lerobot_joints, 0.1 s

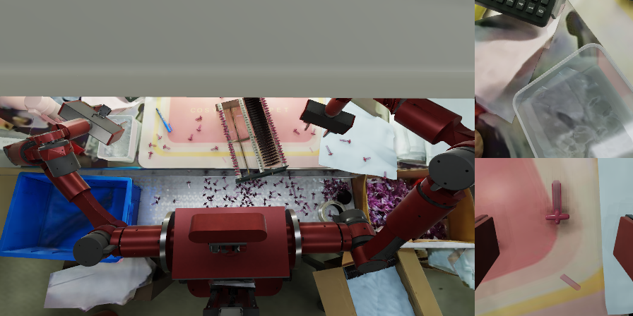R joints 59 84 -65 -90 161 65 52, 418 -326 194, 0 -1 -100, -40 -92 0, 67. L joints -18 51 -40 -121 -93 121 -40, 448 413 279, 58 -2 -81, -50 -80 -34, 92. Torso joints 386. Base. Camera 66 -19 1036, 28 -1 -96, -2 -100 0
{"right_j1.pos": 59.3, "right_j2.pos": 84.2, "right_j3.pos": -64.7, "right_j4.pos": -90.1, "right_j5.pos": 160.6, "right_j6.pos": 65.0, "right_j7.pos": 51.8, "right_grip.pos": 73, "left_j1.pos": -17.6, "left_j2.pos": 50.8, "left_j3.pos": -40.5, "left_j4.pos": -121.0, "left_j5.pos": -92.7, "left_j6.pos": 120.5, "left_j7.pos": -40.3, "left_grip.pos": 100, "t1.pos": 386.1, "forward.pos": 0.0, "left.pos": 0.0, "turn_left.pos": 0.0}

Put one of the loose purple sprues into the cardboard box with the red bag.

{"right_j1.pos": 57.7, "right_j2.pos": 82.6, "right_j3.pos": -62.7, "right_j4.pos": -90.3, "right_j5.pos": 157.2, "right_j6.pos": 64.3, "right_j7.pos": 54.4, "right_grip.pos": 35, "left_j1.pos": -17.6, "left_j2.pos": 50.8, "left_j3.pos": -40.5, "left_j4.pos": -121.0, "left_j5.pos": -92.7, "left_j6.pos": 120.5, "left_j7.pos": -40.3, "left_grip.pos": 100, "t1.pos": 386.1, "forward.pos": 0.0, "left.pos": 0.0, "turn_left.pos": 0.0}
